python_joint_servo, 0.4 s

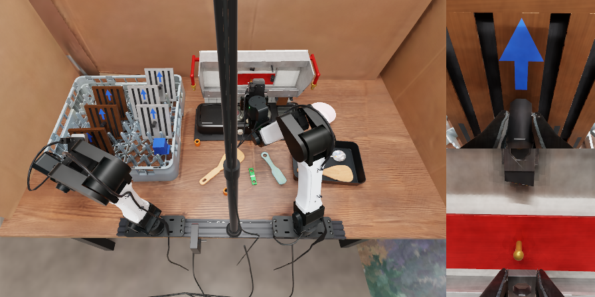R joints 25 114 51 58 25 2, 503 -91 190, 100 2 -3, 2 -100 2, 17. L joints 66 89 37 5 50 43, 256 508 123, 88 9 -46, 7 -100 -5, 16. Camera -196 12 880, 52 1 -86, 1 -100 -1
right.servo_j([0.442, 1.990, 0.886, 1.011, 0.429, 0.029])
right.gripper.move(0.017)
left.servo_j([1.147, 1.548, 0.638, 0.090, 0.872, 0.754])
left.gripper.move(0.016)

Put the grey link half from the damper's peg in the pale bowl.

right.servo_j([0.446, 1.974, 0.891, 1.013, 0.436, 0.031])
right.gripper.move(0.003)
left.servo_j([1.140, 1.562, 0.627, 0.069, 0.912, 0.775])
left.gripper.move(0.000)
